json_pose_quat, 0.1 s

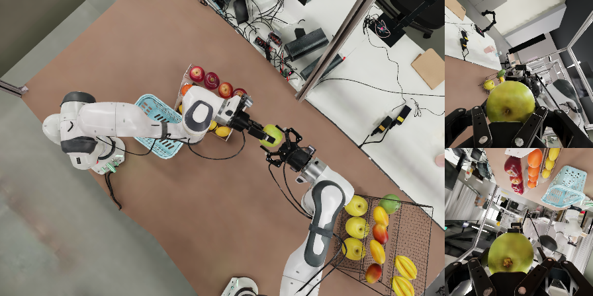R 566 -26 548, -10 98 -14, -92 -15 -37, 89. L 570 -41 547, 33 -93 -17, -30 -27 91, 80. Camera 336 -18 1563, 7 8 -99, 72 -70 0
{"right": {"position": [0.566, -0.026, 0.548], "rotation": [0.523, -0.646, 0.392, 0.395], "gripper": 0.089}, "left": {"position": [0.570, -0.041, 0.547], "rotation": [0.602, 0.764, -0.017, 0.231], "gripper": 0.080}}

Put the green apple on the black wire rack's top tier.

{"right": {"position": [0.570, -0.020, 0.548], "rotation": [0.522, -0.646, 0.394, 0.395]}, "left": {"gripper": 0.041}}
